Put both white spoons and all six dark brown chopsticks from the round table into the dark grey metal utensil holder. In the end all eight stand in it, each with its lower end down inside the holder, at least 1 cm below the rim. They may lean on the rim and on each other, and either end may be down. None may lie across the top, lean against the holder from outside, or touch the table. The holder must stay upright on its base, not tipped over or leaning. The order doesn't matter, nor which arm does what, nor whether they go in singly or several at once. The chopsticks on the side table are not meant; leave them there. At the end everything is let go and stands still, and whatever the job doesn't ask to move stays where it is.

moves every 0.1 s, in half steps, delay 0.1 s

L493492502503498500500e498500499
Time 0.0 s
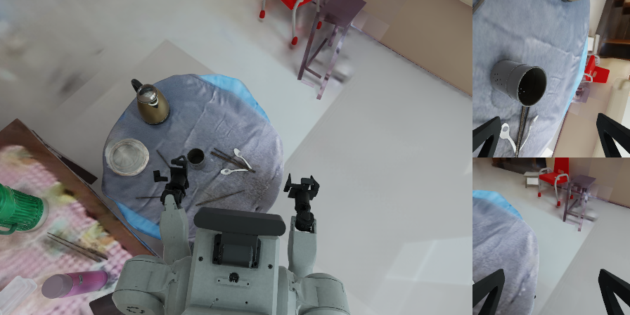C570 R575802338510535593599502489089e551792180 L450802350506560580507420560089e463795203

L478466506513490499500e496498495
L450432511526480499500e491498489
L425394507539472501500e483496483
L402362498549464504500e476494478
L389334483558458505500e473494473
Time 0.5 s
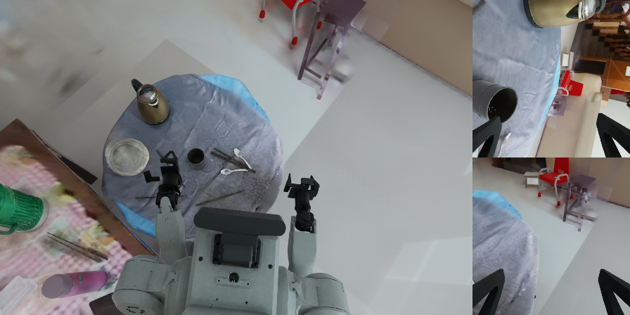C570 R575802338510535593599502489089e551792180 L435783352489537592498407537089e460794200

L379312462565456510500e471492472
L381298436568454515500e468490469
L393290410569454518500e468490469
L409294387567456519500e468488469
L426304370565458523500e470488470
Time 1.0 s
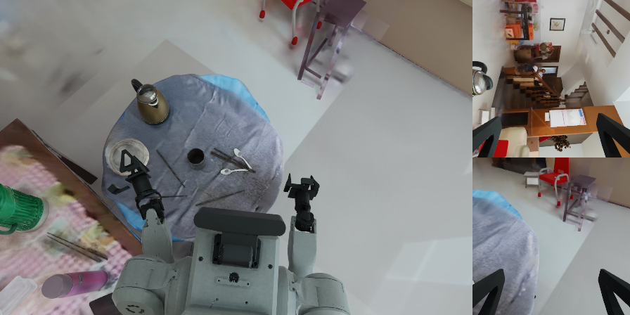C570 R575802338510535593599502489089e551792180 L406732335450476583508403477089e453792194

L448324364560460524500e473488473
L469352369552464520500e475490477
L485382385541472518500e479492482
L494416409531480515500e485492484
L498452444519488509500e490494490
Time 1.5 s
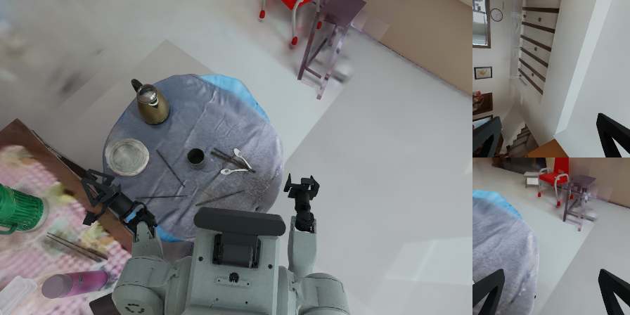C570 R575802338510535593599502489089e551792180 L398699307439438550535423447089e448790189

L501482478506496502500e497498498
L500498497
hold
hold
hold
R491504499497494498460
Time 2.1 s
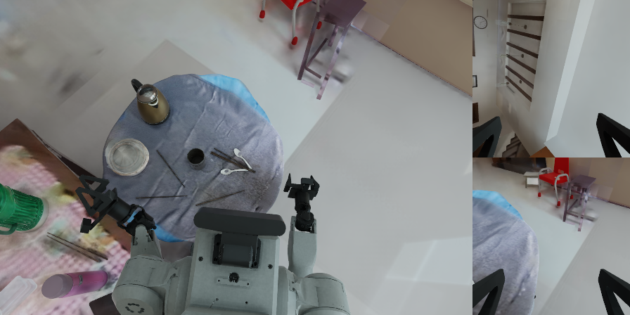C570 R575802338510535593599502489089e551792180 L398695302439434544539427444089e447790188

R482506497496488495460
R468512496493480490460
R464514496491474486473
R449518492487466483489
R444518492486462482500
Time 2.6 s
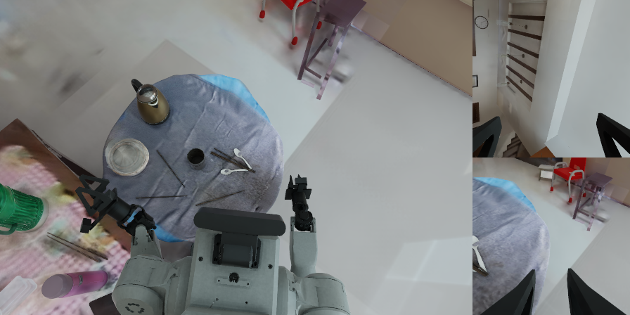C570 R567805337496541591600494507027e562791180 L398695302439434544539427444089e447790188

R437518491485458479500
R436516493486458478500
R434512496486456478500
R429514495486454478500
R430514498486454478500
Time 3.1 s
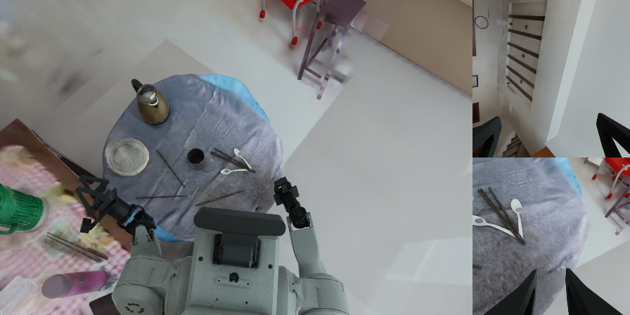C570 R548810333471555578587483545027e584789186 L398695302439434544539427444089e447790188

R432514498485454477500
R437512501486458478500
R445512504489460477500
R450514504491464479500
R450512504491466481500
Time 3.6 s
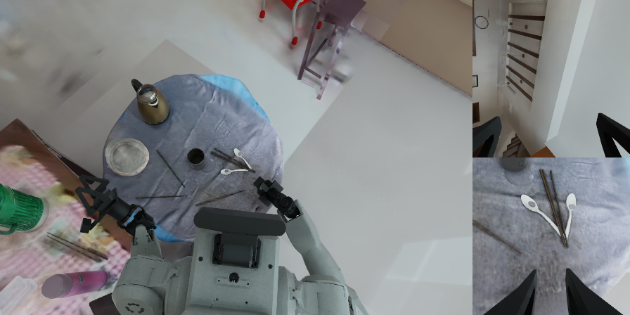C570 R529815330455570556560478577027e603788204 L398695302439434544539427444089e447790188

R454512506490468483500
R457512508490468483500
R454512509491468481500
R453512507491466481500e503500594
R448516507491464481500e494502600
